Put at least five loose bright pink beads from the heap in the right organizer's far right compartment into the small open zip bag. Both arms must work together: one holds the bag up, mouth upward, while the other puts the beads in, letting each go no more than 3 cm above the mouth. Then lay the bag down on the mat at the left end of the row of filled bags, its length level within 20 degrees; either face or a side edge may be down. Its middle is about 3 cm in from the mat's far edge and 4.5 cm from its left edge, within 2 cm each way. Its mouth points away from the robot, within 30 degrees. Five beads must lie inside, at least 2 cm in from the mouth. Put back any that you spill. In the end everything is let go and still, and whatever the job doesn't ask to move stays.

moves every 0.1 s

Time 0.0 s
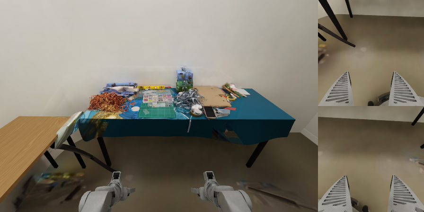C533 R566716347503588548600497501119e553609230 L446716346500588548600499504119e437609230 E500533

L506497506501502499500e498500503 B500500503 E497502
L524488521503506495500e491500513
L549475539505513490500e481498528
L566462550506520487500e472495542
L574451548505525485500e465489553
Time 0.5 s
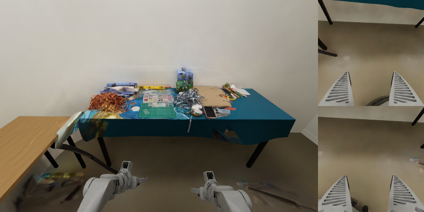C533 R566716347503588548600497501119e553609230 L470705360525583550597482481119e429607242 E500533

L574443537504528484500e459481561
L564439519501530485500e455470564
L545439500497530487500e454460564
L521439486493528489500e454449561
L495439477489524491500e455440554
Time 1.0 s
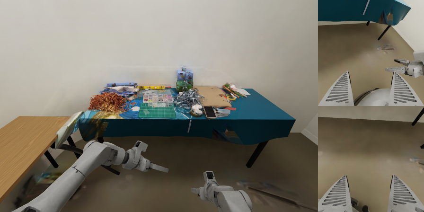C533 R566716347503588548600497501119e553609230 L501675358568570519565453440119e408590270 E500533

L473437474487519492500e457434544
L458432477486513493500e461431532
L450428481485507493500e465432521
L449425488486502492500e470436511
L453427494489498491500e475444502
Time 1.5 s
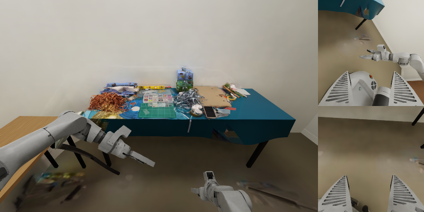C533 R566716347503588548600497501119e553609230 L485641343581557487543427446119e392561283 E500533

L461434499491496492500e481454497
L470449501494496494500e487466496
L481467502497497496500e493479497
L490486502e497491499
L496497502
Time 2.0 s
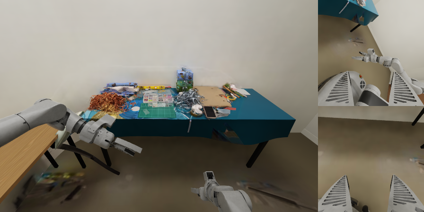C533 R566716347503588548600497501119e553609231 L475623342586549487538420454119e386548281 E500533

hold
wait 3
R498496506501499500500e502500502
R491485524504495501500e508502507
R479469548509490503500e518503515
R470451568513485504500e527504523
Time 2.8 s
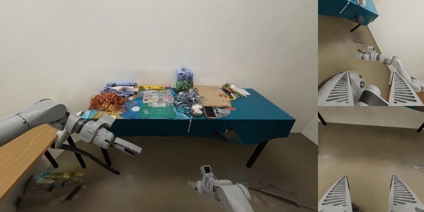C533 R559709358495584554599500510119e558610235 L475623342586549487538420454119e386548281 E500533

R463435578516480504500e536502530
R457423579517475504500e543499537
R454416571517472503500e549494542
R454414557516470501500e554487545
R460418540513469499500e558479547
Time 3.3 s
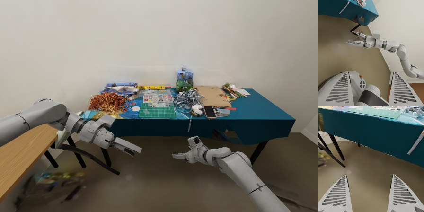C533 R532673387459567562584500555119e579607252 L475623342586549487538420454119e386548281 E500533

R472425522510468497500e561470546
R486434506507469495500e561462542
R502444493504472493500e559454536
R519453484501476491500e556449529
R534458478499479491500e552445520
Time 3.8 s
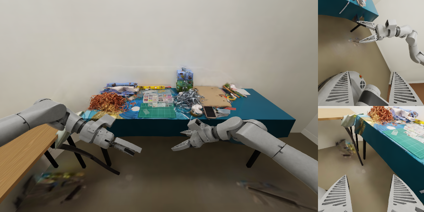C533 R527647381438569537546493589119e607588269 L475623342586549487538420454119e386548281 E500533

R544462475497483492500e546444512
R549465474496487493500e540446505
R549467475495491494500e533450499
R546469477495494495500e526457495
R539472481496496496500e520465492
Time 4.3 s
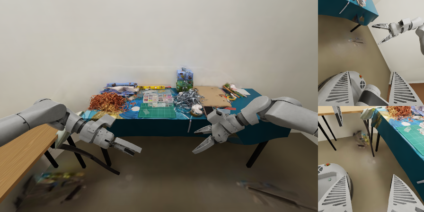C533 R548633366439578518527499596119e623565271 L475623342586549487538420454119e386548281 E500533

R529479485498497497500e514474492
R517486492e508484494
R507494496e503493497
R501498498
hold
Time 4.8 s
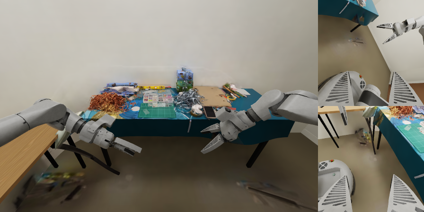C533 R554629363441579516526500597119e627559269 L475623342586549487538420454119e386548281 E500533

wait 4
B505499501
B510497503
B514496504
B518495504
B520494505
B521493505
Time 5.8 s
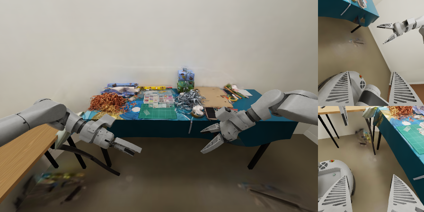C533 R554632361441579515525500597119e629563266 L476627339586549488539420454119e388551277 E500533

B522493505
B522493505
B522493504
B522493504
B521493505
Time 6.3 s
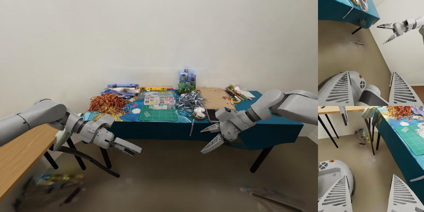C533 R557630363441579516526500597119e630560268 L479624343586549487538420454119e390549282 E500533

B521493505
B521493505
B521493505
B522493505
B522493504
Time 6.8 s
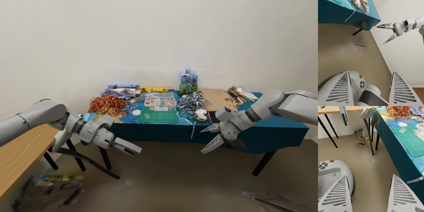C533 R553632367441579517527500596119e625563271 L474627347586549486538420454119e385551287 E500533

B522493504
B522493505
B522493505
B521493505
B521493505
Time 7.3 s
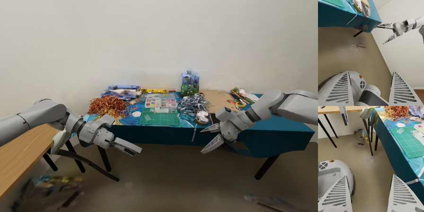C533 R554630362441579515525500597119e628560268 L476624341586549487539420454119e388549279 E500533

B521493505
B521493505
B522493504
B522493504
B522493505
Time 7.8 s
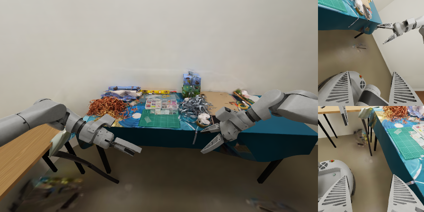C532 R559626364441579516525500597119e633557270 L481621344586549487538420454119e392545282 E500533

B522493505
B521493505
B521493505
B521492505
B521492505
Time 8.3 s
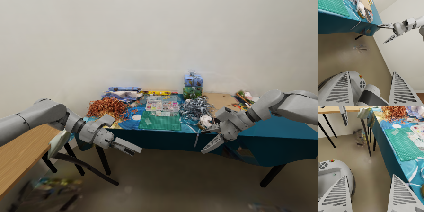C533 R556629365441579516525500597119e629559270 L478623344586549487538420454119e389548283 E500533

B522492504
B522493504
B522493505
B522493505
B521493505
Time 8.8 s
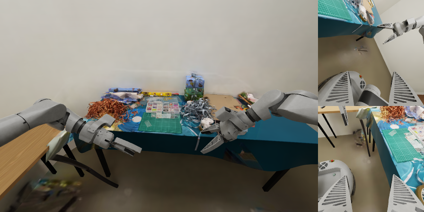C533 R553626360441579516526500597119e626556265 L475620340586549486538420454119e386545279 E500533

B521493505
B521493505
B521493505
B521493504
B521493504
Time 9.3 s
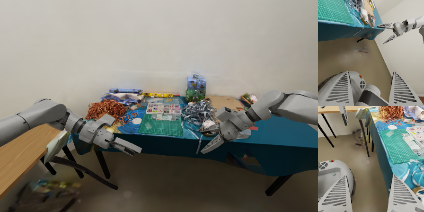C532 R557631368441579516526500597119e630561273 L479625347586549487538420454119e390550286 E500533

B522493504
B522493505
B522493505
B522493505
B521492505
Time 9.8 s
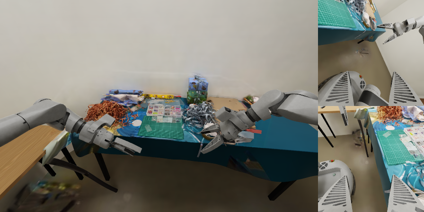C533 R557626366441579516526500597119e630557271 L478621346586549486538420454119e389545285 E500533

B521492505
B521492505
B521493505
B521493504
B521493504
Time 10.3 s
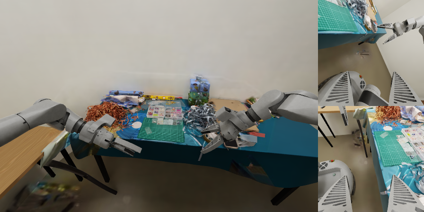C533 R555630363441579516525500597119e628560268 L476625342586549487538420454119e388549280 E500533

B522493504
B522493505
B522493505
B522493505
B521493505
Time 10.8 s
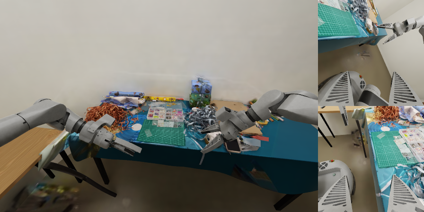C533 R556633363441579515525500597119e630563269 L477627342586549488539420454119e389552279 E500533

B521493505
B521493505
B521492505
B521492504
B521492504
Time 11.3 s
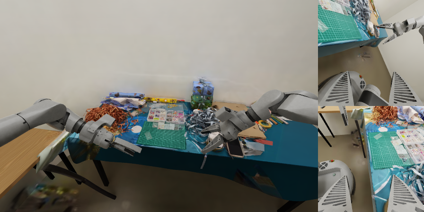C533 R554630363441579517527500596119e626560267 L475624343586549486538420454119e385549283 E500533

B521493504
B522493505
B522493505
B522493505
B522493505
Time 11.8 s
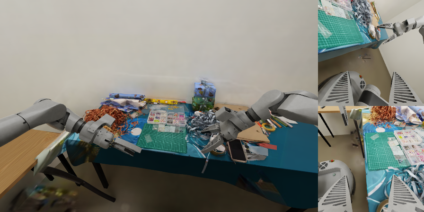C533 R555629364441579516526500597119e628559268 L477623343586549487538420454119e388548282 E500533

B521493505
B521493505
B521492505
B521492504
B521492504
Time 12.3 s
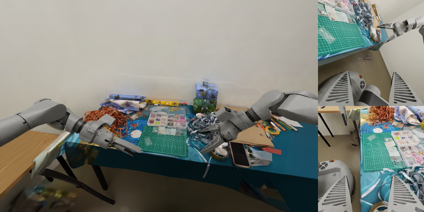C533 R553628364441579516526500597119e626558268 L475622343586549486538420454119e386547282 E500533

B521493505
B521493505
B521493505
B521493505
B521493505
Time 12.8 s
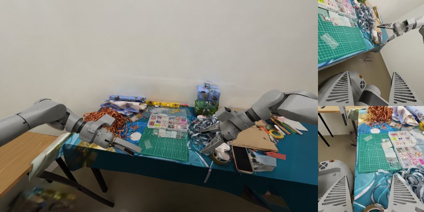C532 R555627366441579516526500597119e628557271 L477621346586549487538420454119e388546285 E500533

B522493504
B522492505
B522492504
B521492505
B521493505
